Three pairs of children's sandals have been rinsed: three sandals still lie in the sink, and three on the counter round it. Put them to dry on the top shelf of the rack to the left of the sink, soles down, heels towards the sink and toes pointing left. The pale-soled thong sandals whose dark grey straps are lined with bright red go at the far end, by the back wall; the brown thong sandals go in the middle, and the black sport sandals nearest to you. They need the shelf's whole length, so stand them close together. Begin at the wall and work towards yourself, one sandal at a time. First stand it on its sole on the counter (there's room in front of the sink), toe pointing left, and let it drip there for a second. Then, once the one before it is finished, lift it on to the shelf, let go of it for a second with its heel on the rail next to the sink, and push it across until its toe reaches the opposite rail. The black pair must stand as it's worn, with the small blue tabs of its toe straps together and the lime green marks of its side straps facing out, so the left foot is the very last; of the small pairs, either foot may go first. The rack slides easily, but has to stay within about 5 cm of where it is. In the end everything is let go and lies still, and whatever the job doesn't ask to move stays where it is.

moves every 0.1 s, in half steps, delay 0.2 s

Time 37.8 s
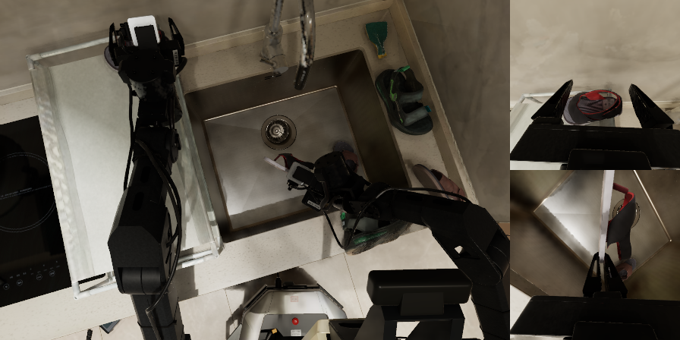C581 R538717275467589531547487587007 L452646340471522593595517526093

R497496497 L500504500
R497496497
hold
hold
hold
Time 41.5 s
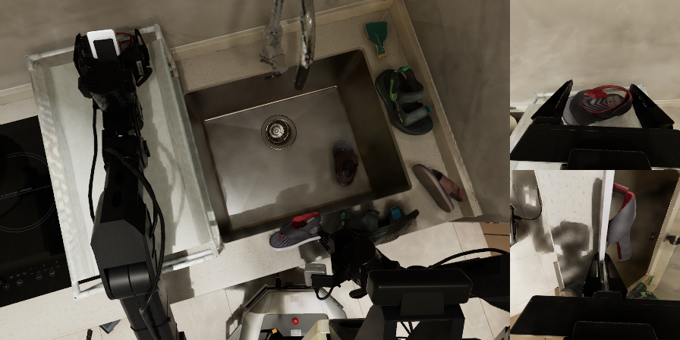C581 R543700242459579546482444581008 L435651338472521594595518524094

R500506500 L496502498
R499504502
hold
hold
hold
hold
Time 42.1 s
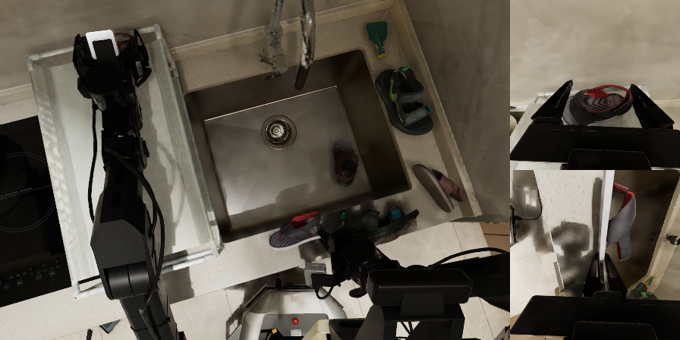C581 R543700242458579545482444581008 L435651338472522593595518525094

R502502501500500500519
R500500500500500500519
R500498500500500500514
R498496499
R505484493
R510472487
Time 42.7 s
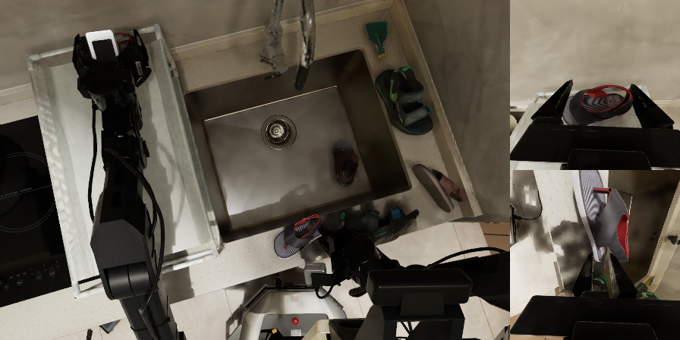C581 R543701242459579545482444581026 L434651338472522593595518525094

R514462482
R517460479
R521456476
R523452475
R523458490498508504500
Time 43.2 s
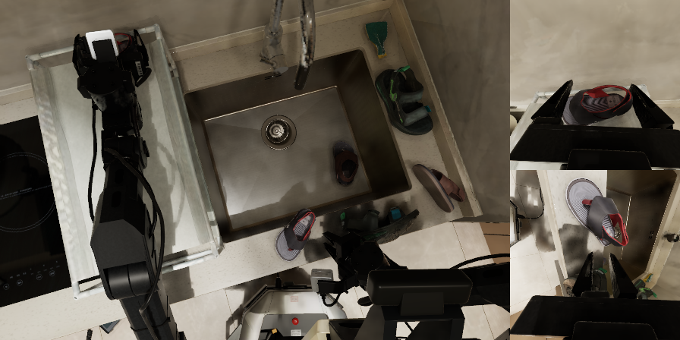C581 R546695239459579545482444581026 L434651338472522593595518525094

R524466510494516504500
R518482529491524505500
R512488546491530507500
R508502553489534506500
R506510554489536506500
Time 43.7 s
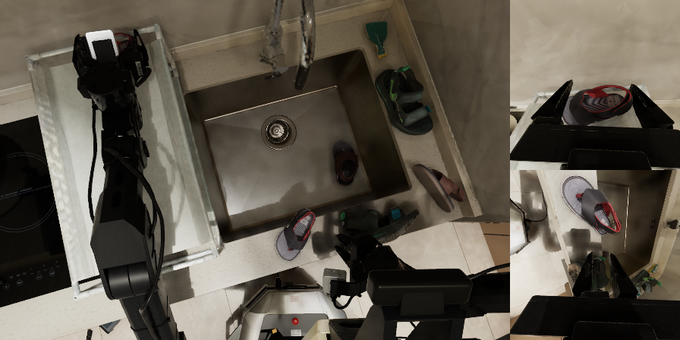C581 R551689240462581546494449586026 L434651338472522593595518525094

R501518555489534506500
R502522553489534506500
R501526555489534506500
R501528555489534506500
R504530554489534506500
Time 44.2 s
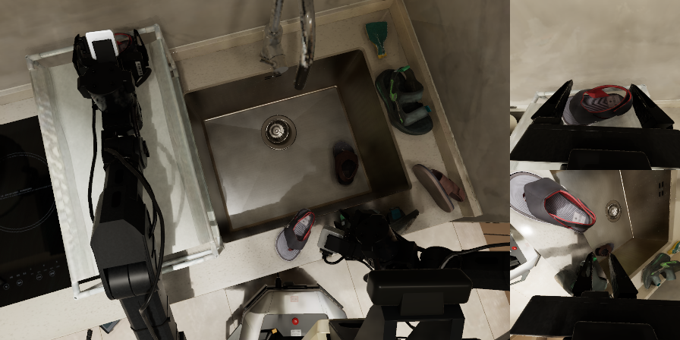C581 R553691253472583548525458587026 L434651338472522593595518525094

R505532552489534506500
R505536552489534506500
R507538552489534506500
R512542550489534506500
R514544549489534506500
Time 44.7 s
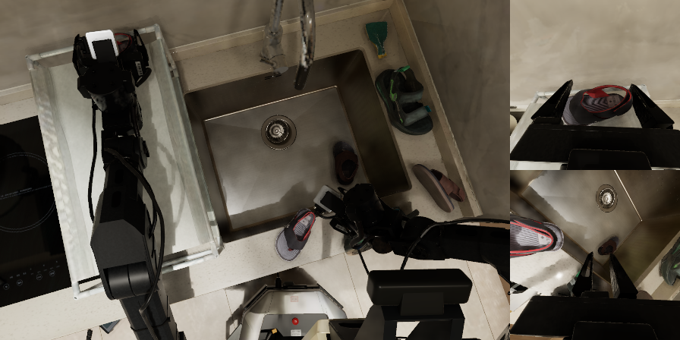C581 R554699266481586547554470578026 L434651338472522593595518525094

R519550544489534506500
R521554543489534506500
R528560537489534506500
R533564535489534506500
R522542520492520503500
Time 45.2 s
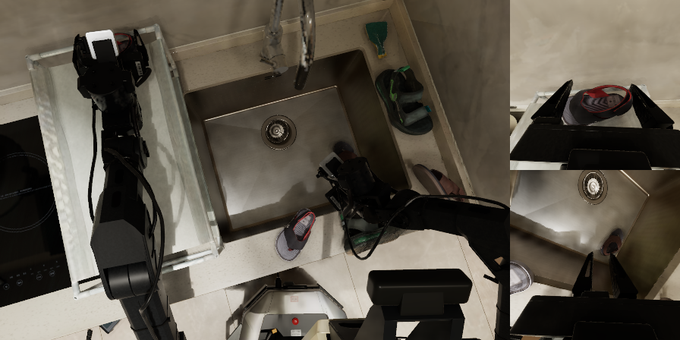C581 R558710277489590543578481560026 L434651338472522593595518525094

R525542519493518501500
R527550520490526504500
R528542520492522503500
R531550513492520503500
R533554515491526505500
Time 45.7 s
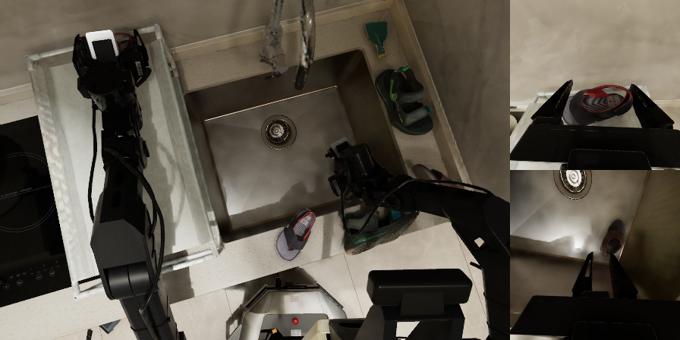C581 R564722283494592538590489542026 L434651338472522593595518525094

R530546517494522504500
R533548515493520501500 L484500496
R530548512492522503500 L473500493
R531548513494522504500 L469502492
R521532506495512502500 L483502495
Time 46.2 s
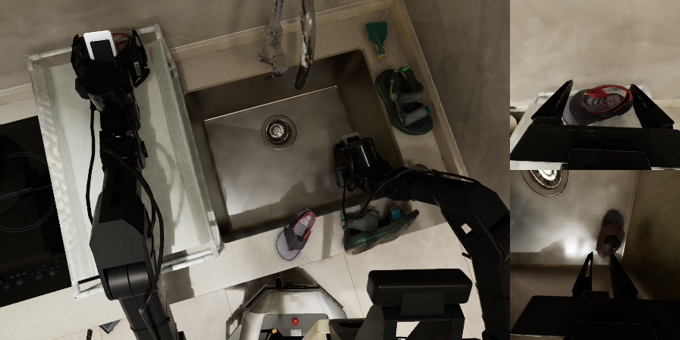C581 R571733286497595533597495524026 L433651337472522593595517525094

R516524504497510501500 L484502496
R512520507498512504500 L484500496
R514520508498510504500 L483500495
R513518505499508502500 L486500497
R509514504499508502500 L488502497
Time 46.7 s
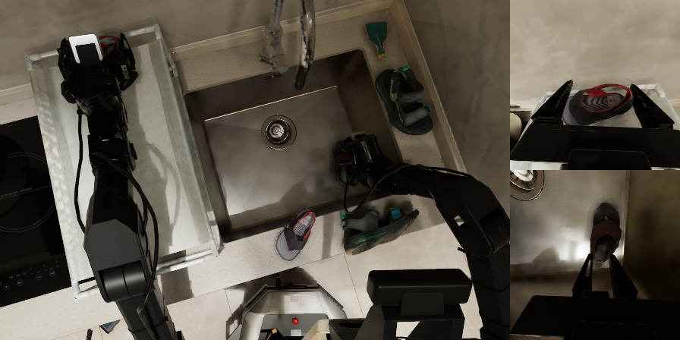C581 R576741288498596529599498512026 L428651336471522593595518525094

R507512505499508502500 L491500496
R508512506499506502500 L491500496
R508512506497506501500 L493502497
R507512505497506501500 L492500499
R503506503
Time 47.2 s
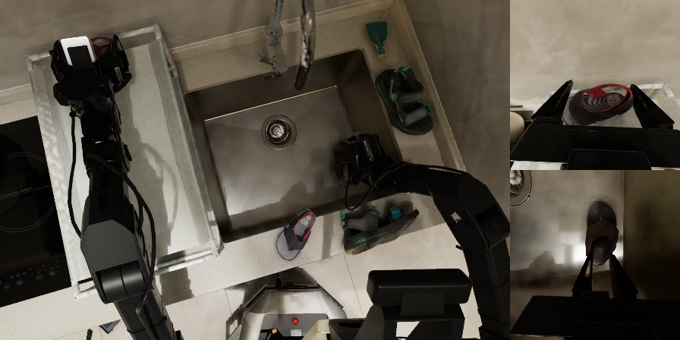C581 R579744289499596528600499506026 L425651335471522593595518525094

hold
hold
hold
L487500495
L476500490
L470500488
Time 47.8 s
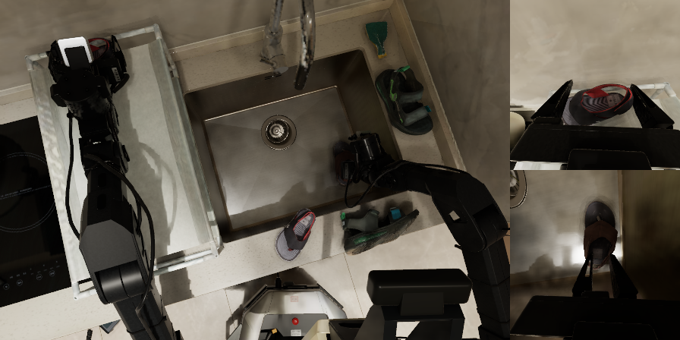C581 R579746289499596527600500505026 L424651335472522593595518525094

L476502490
L481502492
L483502495
L484502496
L485502494
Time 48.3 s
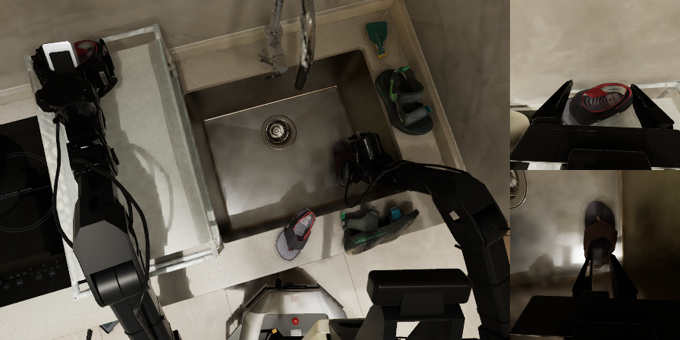C581 R579746289499596527600500505026 L418651333471522593595518525094

L485502494
L487504495
L494502498
hold
hold
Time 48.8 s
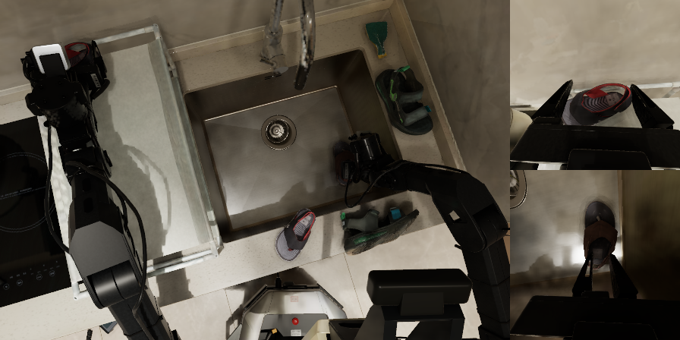C581 R579746289499596527600500505026 L415651332471521593595518525094

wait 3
L512494503
L526484506
L539466499499500497500
L551446493502500496500
L563442483501500492500
L575452475498500488500
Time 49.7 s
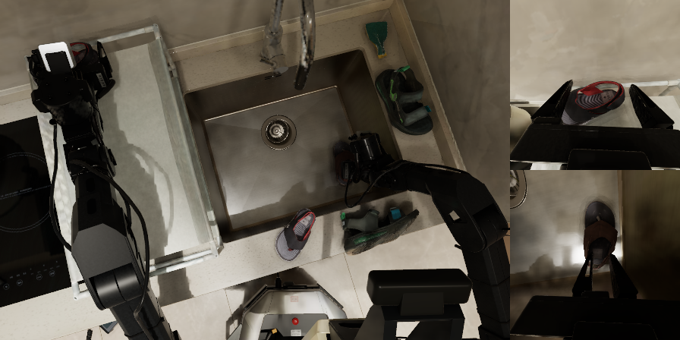C581 R579746289499596527600500505026 L418651331470525592595517526094

L572464473496498488500
L570476470495498485500
L572482467494498482500
L576486462494498482500
L550484477497500490500
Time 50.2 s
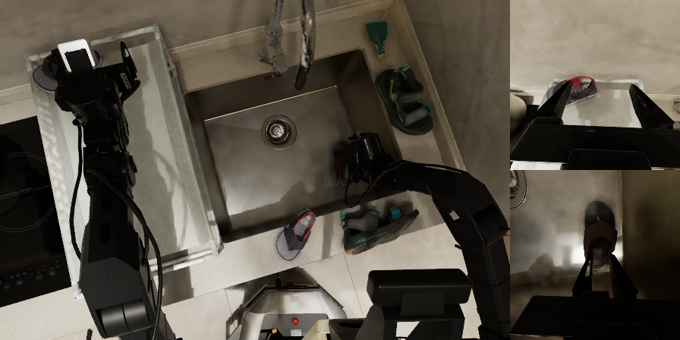C581 R579746289499596527600500505026 L433644326470532590595507529094

L551486476498502488500
L557494467495498485500
L572502460491498481500
L548490477496500488500
L547490476498502488500
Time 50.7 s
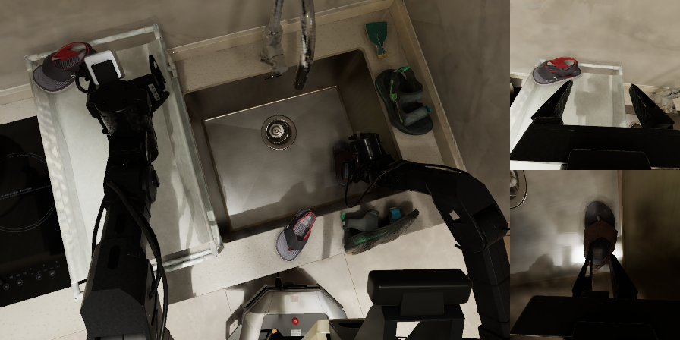C581 R579746289499596527600500505026 L447645318471541587595497533094

L555498466495498485500
L571502458492500482500
L547494474496502488500
L546496473498502488500
L554502464495498485500
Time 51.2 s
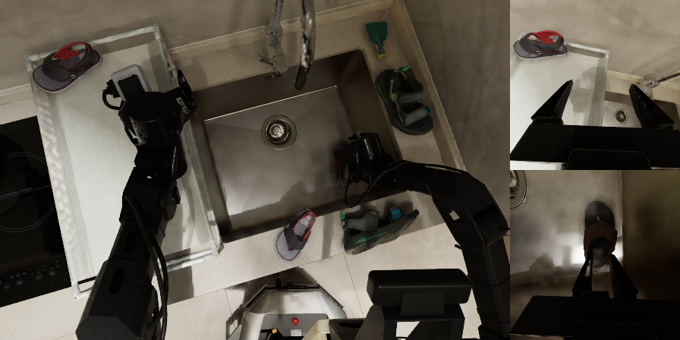C581 R579746289499596527600500505026 L460646311476549584593487535094

L569506457492500482500
L544498473496502490500
L542500472496502490500
L550506462493498484500
L566510456492500482500
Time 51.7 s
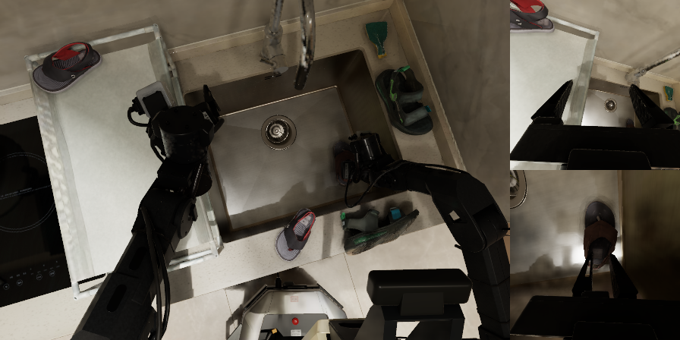C581 R579746289499596527600500505026 L471647304480555581590478537094

L542504472496502490500
L543506470496502490500
L549512460493498484500
L563518452491502481500
L538510470496502490500
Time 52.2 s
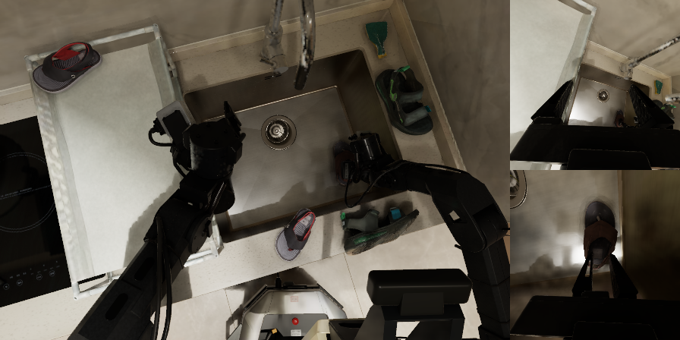C581 R579746289499596527600500505026 L482650296484561577586470542094

L534512469496500490500
L543520457493498484500
L555524449490500483500
L533516468493502491500
L533518468495502491500
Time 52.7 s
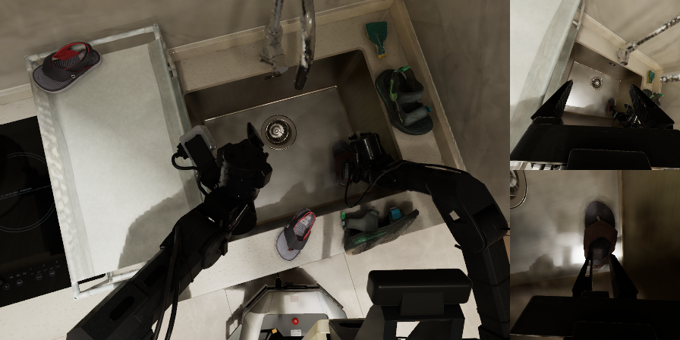C581 R579746289499596527600500505026 L493655286491567573580461546094

L537526457493496486500
L548532446489498485500
L531520465492502493500
L530522465493502491500
L535528456491496485500
